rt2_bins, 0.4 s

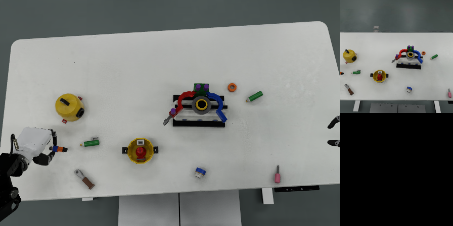R 332 -374 220, 12 80 -59, 98 -18 -5, 32, tips -42 124 188, -44 175 205, -49 122 151, -69 128 142, -89 134 133. L 333 378 46, 0 -31 -95, 100 -8 3, 17, tips 37 101 197, 41 155 210, 44 111 155, 65 115 148, 87 119 142. Camera 158 27 959, 30 0 -95, 0 -100 0

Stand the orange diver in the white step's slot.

0 128 131 129 127 126 130 176 128 128 128 128 128 128 128 128 128 128 128 128 128 128 128 128 125 129 126 128 127 255 128 128 128 128 128 128 128 128 128 128 128 128 128 128 128
